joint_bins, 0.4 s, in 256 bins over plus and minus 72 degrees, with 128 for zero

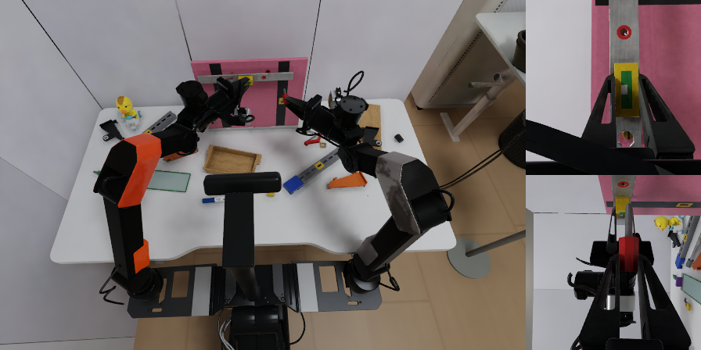R joints 20 92 -52 -42 29 88, 384 -119 262, 67 74 0, 1 -1 -100, 14. L joints -33 114 -83 -35 -14 92, 460 -8 266, 69 -72 1, 1 -1 -100, 18. Camera -147 -32 806, 49 -1 -87, -5 -100 -1

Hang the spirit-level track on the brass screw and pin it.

128 128 128 128 128 128 0 128 129 126 129 128 128 12
